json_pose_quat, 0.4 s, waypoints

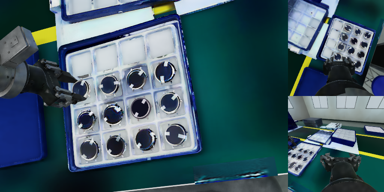R 296 -344 166, 77 21 -60, 27 -96 1, 102. L 307 120 45, 2 -16 -99, -93 -37 4, 45. Camera 114 -225 697, 22 29 -93, -12 -94 -32
{"right": {"position": [0.296, -0.344, 0.166], "rotation": [0.058, -0.886, -0.125, -0.443], "gripper": 0.102}, "left": {"position": [0.307, 0.120, 0.045], "rotation": [0.059, 0.827, -0.557, 0.054], "gripper": 0.045}}

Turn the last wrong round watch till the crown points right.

{"left": {"position": [0.309, 0.122, 0.040], "rotation": [0.028, 0.716, -0.697, 0.029], "gripper": 0.037}}
